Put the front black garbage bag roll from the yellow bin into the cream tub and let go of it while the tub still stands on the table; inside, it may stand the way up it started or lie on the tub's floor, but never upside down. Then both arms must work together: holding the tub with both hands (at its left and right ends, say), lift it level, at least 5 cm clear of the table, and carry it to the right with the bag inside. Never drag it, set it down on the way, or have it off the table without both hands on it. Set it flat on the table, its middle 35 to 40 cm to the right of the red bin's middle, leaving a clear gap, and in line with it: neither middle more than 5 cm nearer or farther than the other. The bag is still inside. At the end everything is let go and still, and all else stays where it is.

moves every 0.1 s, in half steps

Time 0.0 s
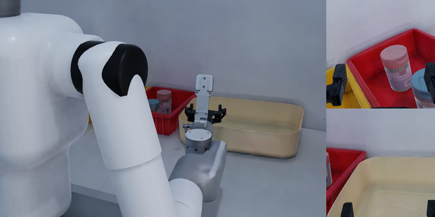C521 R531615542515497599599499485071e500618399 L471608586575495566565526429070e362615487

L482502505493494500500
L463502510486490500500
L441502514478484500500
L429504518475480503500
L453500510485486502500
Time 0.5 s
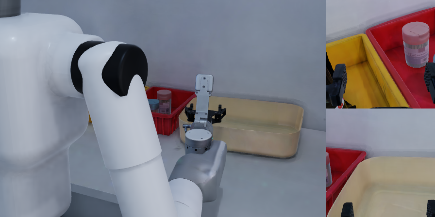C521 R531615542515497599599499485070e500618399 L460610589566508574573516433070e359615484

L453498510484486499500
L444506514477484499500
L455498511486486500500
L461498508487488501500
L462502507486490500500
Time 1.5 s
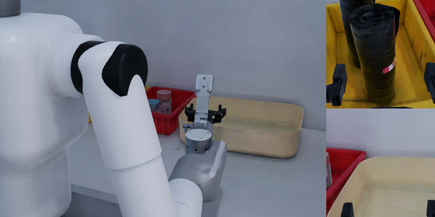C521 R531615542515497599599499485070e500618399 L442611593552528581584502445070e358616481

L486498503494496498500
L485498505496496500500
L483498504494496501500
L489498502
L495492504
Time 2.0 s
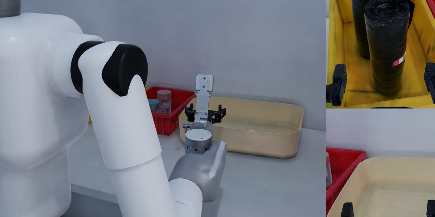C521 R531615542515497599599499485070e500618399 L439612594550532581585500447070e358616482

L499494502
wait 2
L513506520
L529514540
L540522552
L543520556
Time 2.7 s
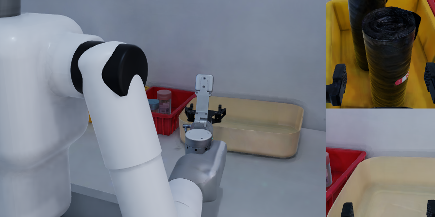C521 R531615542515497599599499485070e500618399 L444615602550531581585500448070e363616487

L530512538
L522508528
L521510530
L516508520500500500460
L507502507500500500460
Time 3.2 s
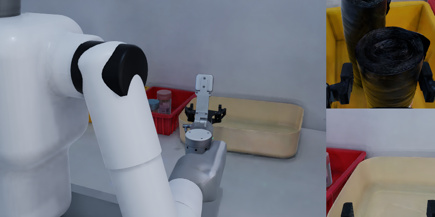C521 R531615542515497599599499485070e500618399 L449617609550531581585500448051e369615493

L503500499500500500460
L502500501500500500460
L502500501500500500461
L501500498500500500461
L501500498500500500461
L501480498
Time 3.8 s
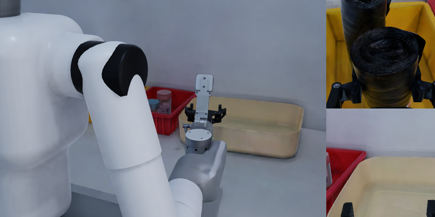C521 R531615542515497599599499485070e500618399 L449617609549532581585500448040e369614494

L501458498
L501422503
L500400504
L501390506
L501392503
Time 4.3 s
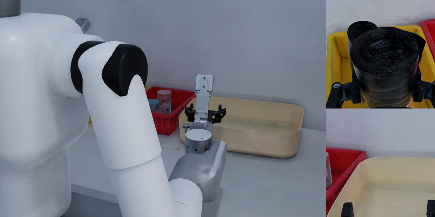C521 R531615542515497599599499485070e500618399 L449600608549533580585500448040e371612498

L501414503
L501432503
L501464503
L502480501
L500494500
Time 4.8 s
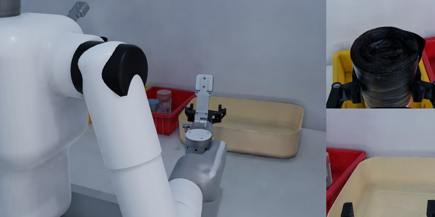C521 R531615542515497599599499485070e500618399 L449589609549532581585500448040e374610502

L500496500
L500496500
L500496500
L500496500
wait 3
R515502495495506504465 L527500487500506500490
R531502489489512510465 L555500473500512500490
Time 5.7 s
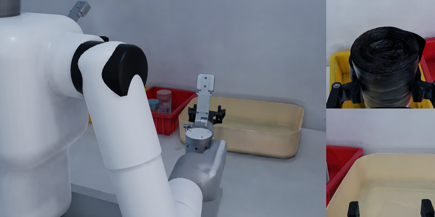C521 R533616542518501598598501482051e500618399 L452589607551532580584500446040e375610502

R539498487486516510476 L574498466500516500490
R539498487487516509494 L571498467500516500490
R537496486489516510500 L570500469500516500490
R527494491493512507500 L549502479500512500490
R526492493493512507500 L549502479500512500490e502492511
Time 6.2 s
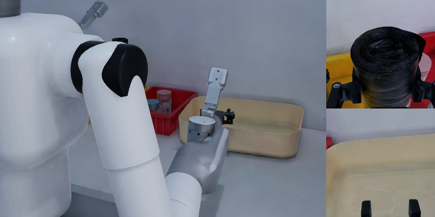C521 R541617539530514594595506469036e499619400 L468588600561531573577499436040e379609504

R535498489489514510500 L558502473502514501490e506490513
R541494488487516509500 L568504468501516503490
R529492492492510505500 L547502478499510502490
R526490493494510506500 L549500479500510500490
R535498489489514510500 L559502474500514500490
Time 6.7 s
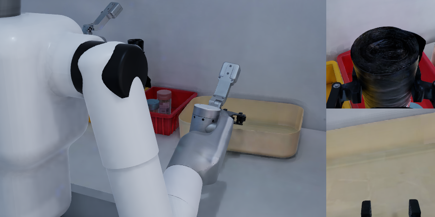C521 R549618536539526588590509458036e498619404 L482588593569531566569499428040e382607506

R540494490489516510500 L572504465499518502490
R529492492494512506500 L548502476501512503490
R528492494493512507500 L547500478502510501490
R535498489489514510500 L559502474500512500490
R540492490489516510500 L572502465500516500490
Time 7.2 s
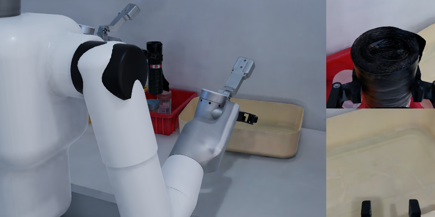C521 R558618533547538580583510446036e497620412 L497588586576531557560499420040e388605508

R528494494491512506500 L547500478502512501490e512486515
R527494496493510507500 L547502478501512503490e514484516
R535500489489514510500e512494534 L556504476501512503490
R541496488489518510500e516492541 L568502468500516500490
R530494493492510505500 L548502476500512500490
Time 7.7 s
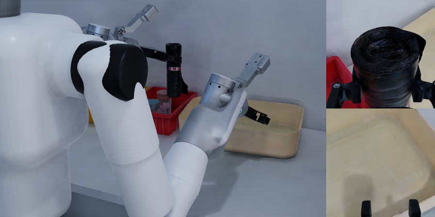C521 R566618530553549569575511435036e499619421 L510588579582531548550500414040e393602511

R529494495491510506500 L547502478501510503490
R536500488487514509500 L559502474502514501490
R539496492488516511500 L570500464500516500490
R527496496493512507500e519488529 L546502480499510502490
R525494497495512508500e524486525 L548504476500512500490
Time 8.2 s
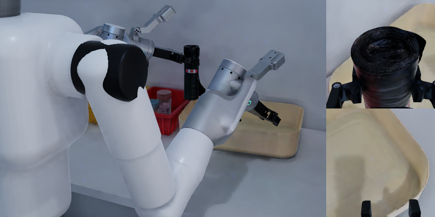C521 R573619527556560558567510426036e501616430 L524588573587531539541499409040e400598513

R537500486488514507500 L557510475502514501490
R541496488487516509500 L567516467501516503490e531468515
R525496495493510507500 L546510480501510503490e518472516
R519494500494506506500e527486513 L528532490501506503490
R523500493492508505500 L523558491502504501490
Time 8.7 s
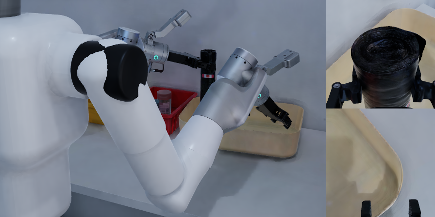C521 R580619525557568547558507419036e505613437 L535592568590530531532500405040e405593515

R526496493493508503500 L523580486501506503490
R514496497496506502500 L514558490
R508496498 L504552498
Re523496486 L501550498e492502502
Re526496481 L498562496e492502502
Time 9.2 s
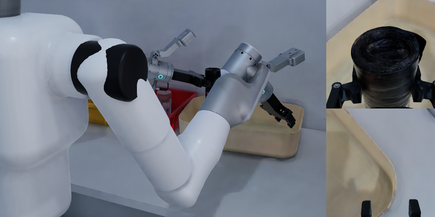C521 R582618525557570544556506417036e509611438 L538605566591530528530500405040e406595513

R505502496 L496552502
R501504498 L498536503
L498532499
Re516496489 L499526497
Re519496486 L499526497
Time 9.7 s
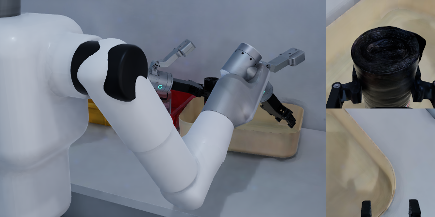C521 R582618525557570543556506417036e512610436 L538612567591530529530500405040e405596513

R503500495 L498522499
L499520497e495494508
L499520497e495492508
Re516496489 L498520503
Re520494487 L497516505
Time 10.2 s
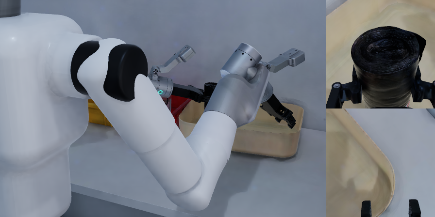C521 R582619524557570543556506417036e514610434 L538616566591531529530500405040e405595513

R504500498 L496510502
L498506499
L498506499
L498506499
L498506499
L498506499
L500504500
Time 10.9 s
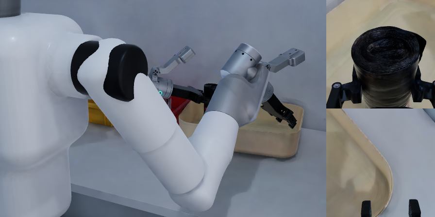C521 R583619524557570543555505417036e515609433 L538617566591531529530500405040e405595513

hold
L500502500500500500532
L500500500500500500532
L500502500500500500528
L500502500500500500509
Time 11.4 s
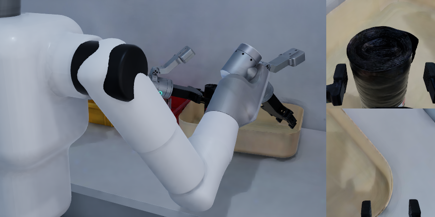C521 R583619524557570543555505417036e515609433 L538616567591531529530500405070e404595513

hold
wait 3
L478494493
L456484486
L441480481501504503466
L435480475501510506466
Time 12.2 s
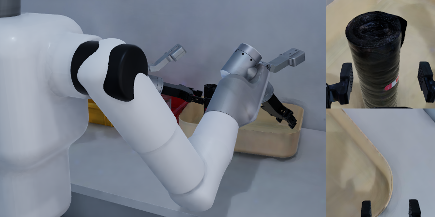C521 R583619524557570543555505417036e515609433 L529614563591533526527501404050e396597515

L456484484501508503477
L474498486503514507495
L480510473503526514500
L476510478505528518500
L477508480508528517500
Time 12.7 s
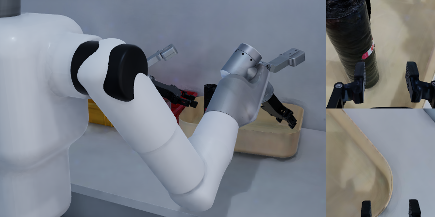C521 R583619524557570543555505417036e515609433 L522616555591541508507505400037e388594519

L475510479508528517500
L478510483506526516500
L485504493503516509500
L488502497505512508500
L488506492505514508500
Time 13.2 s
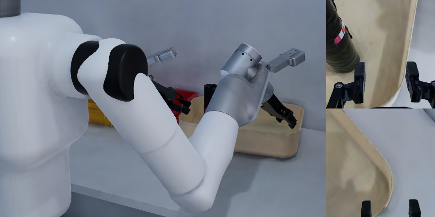C521 R583619524557570543555505417036e515609433 L518618550586551493487508401037e387587524

L490504494503512507500
L490504494503510507500
L492500497502508504500
L494500498502508504500
L492504495503510507500
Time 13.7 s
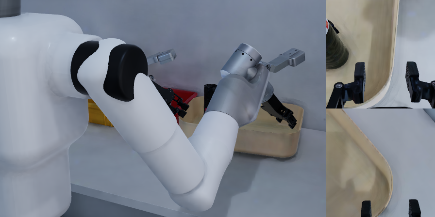C521 R583619524557570543555505417036e515609433 L516620548582555486477509403037e387584525

L493502496503508507500
hold
hold
hold
hold
R512518508 L516514494
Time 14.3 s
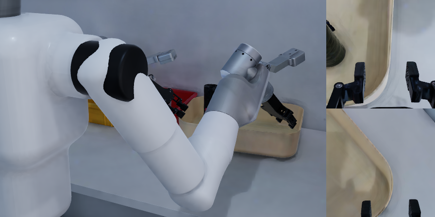C521 R583619525557570543556506417036e516609433 L516620548581557485475509404037e389583526

R522536514 L530530491500502500500
R517528506 L524524489
R516520505 L520524491
R517520511e524488492 L521524492
R518524509e527486491 L521526490
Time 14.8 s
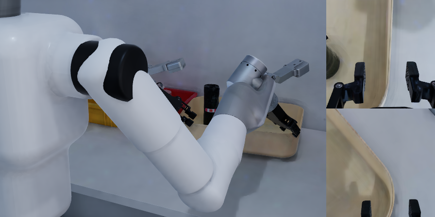C521 R587627527557570543555506417036e520607431 L522626546580557484474509404037e395584524

R516518505 L516520494
R511512505 L512516496
R510508506 L512512496
R509508508 L512510496
R509508508 L512510496
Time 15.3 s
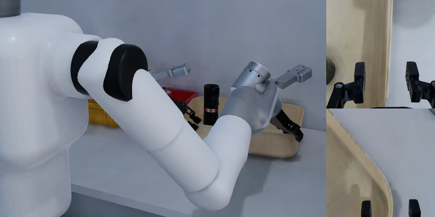C521 R590631529557570543556505417036e522606430 L525629545580557484474509404037e398585523

R510506506 L512510496
R508504505e516488501 L511510498
R505500503500502500463e513490499 L506506499500500500464
R504498500498502499463 L503504499500500500464
R501496503500500500477 L500502500500500500477
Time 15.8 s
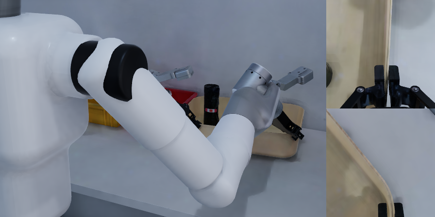C521 R591632529557570542555505417006e524605430 L527631544580557483474509404004e400585522

R502496501500500500494
R499496502500500500494
R499496502500500500494
hold
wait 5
R500484500 L499486502
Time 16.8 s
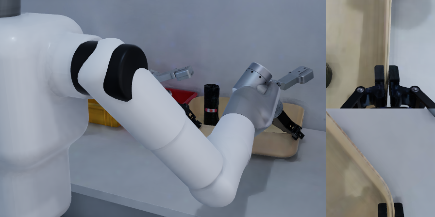C521 R591631529558570542555505416006e524604431 L527630544580557483473509404004e400585522

R500470500 L499470502
R501450503 L501450503
R502440504 L503436507
R504434505 L503432507
R502438504 L502434504
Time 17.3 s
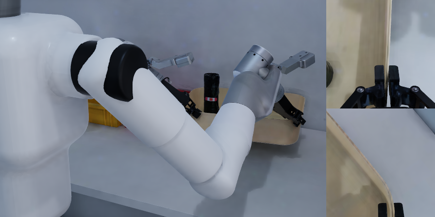C521 R591620529557571541555504417006e525603434 L526620544580558483474508404004e399581524

R502448504e515484507 L502444504
R503458502e519484500 L502454504
R503474502 L503472502
R502488501 L502484501
L500490500
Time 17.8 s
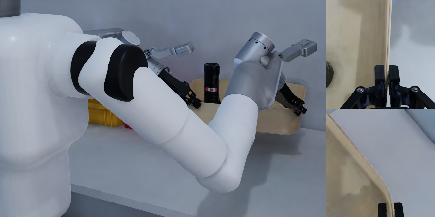C521 R591614530557570542555505417006e527600435 L526614544580558484474509404004e399579526

L502492501
L502492501
L502492501
L502492501
L502492501
L502492501
L502494501
L502494501
L502494501
L502496501
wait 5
R511502486500502500494 L513496491499504497497
R523502472500506500494 L524498485499506497497
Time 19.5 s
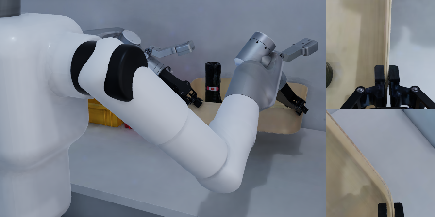C521 R592613528558570542554505416006e527600434 L528613543580557482473509404004e400578525

R532500457500510500494 L536498478500508500497
R536500452500510500494 L542502475502510501497
R540500449500510500494e522494462 L546502473502512501497
R538502448500510500494e523492460 L544504471499510502497
R530516460498508499494 L533524478499508502497
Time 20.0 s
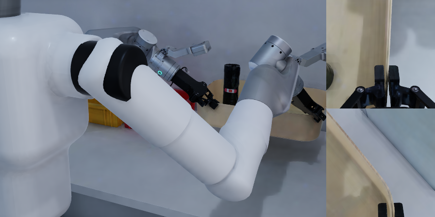C521 R601614517561570537547505412006e530600427 L539613537579556475464509407004e412576522

R520536472 L522542484
R509554487 L508560491
R502562494 L500568496
R498556496 L497562498
R498546496 L497552498
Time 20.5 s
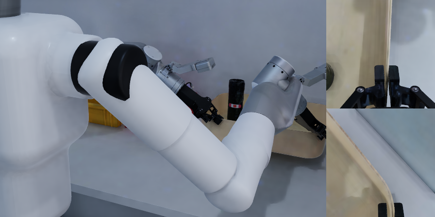C521 R603626515562570536546506411006e530602422 L541624536579556474463509408004e416578518

R499532497 L497540498
R499528497 L497534498
R499524497 L498530499
R499524497 L497530498
R498516499 L497522498
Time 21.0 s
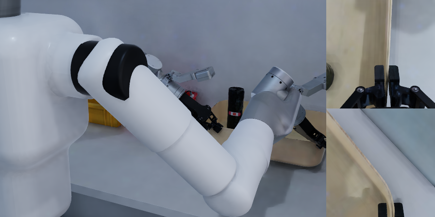C521 R603631514562570536546506411006e529603420 L541629536579556474463509407004e418580517

R498508499 L497514498
R498506499500502500521 L497512498501500503533
R498506499500502500521 L497512498501500503533
R497504501499500502517 L497512493501502503525
R497504501 L497512491499502502507
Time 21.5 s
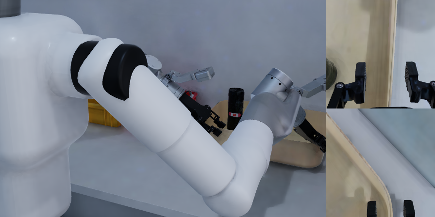C521 R603632514562570535545505411026e529603420 L541630537579556476464510407036e417580517

L498510489
L496512488
L496512488
R489480498 L485494493e481492514
R481460493 L474476495e465490525
R473438490 L462460504502504504500
R468432484 L457450504
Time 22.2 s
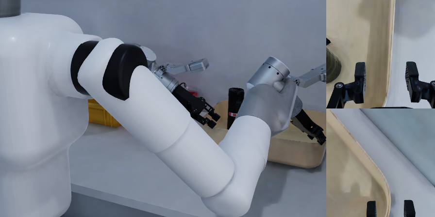C521 R599623511562571535545504411027e529603421 L536622539579556475464509407036e411578521

R472438489 L463454502
R479450492 L468466498
R488474497 L482488491
R496488502e506496494 L492502490
Re507496493 L496512488
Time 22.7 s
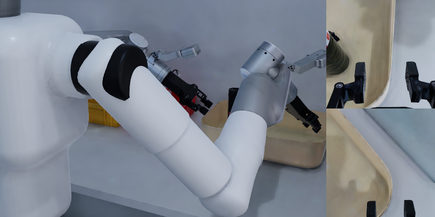C521 R595616510561571535545505411027e528604421 L531615541579556475464510407036e405576525

L496512488
L496512488
L496512488
L496512488
L497510491
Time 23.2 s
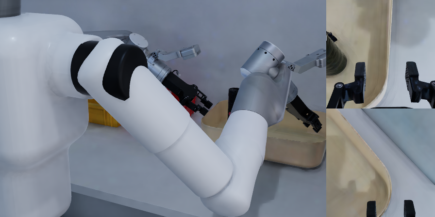C521 R595616510562570535545505411027e528604421 L531615540579556475463510407036e405576525

L499508494
L499506497
L499506497
L500504496
L500504496
L500504496
L499504497
L499504497
L499504497
L499504497
L499504497
hold
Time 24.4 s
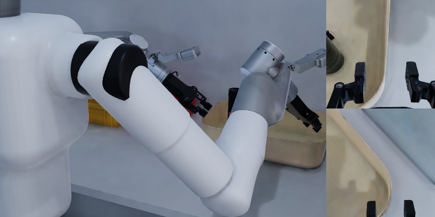C521 R595615510562570535545505411027e528604421 L531616540578557474463509408036e405576525

hold
hold
hold
hold
hold
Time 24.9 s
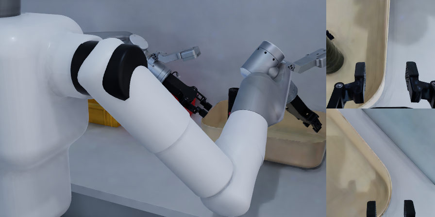C521 R595615510562570535545505411027e528604421 L531616539578557474463509408036e405576525

hold
hold
hold
hold
hold
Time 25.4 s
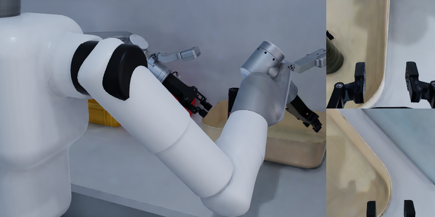C521 R595615510562570535545505411027e528604421 L531616539578557474463509408036e405576525

done
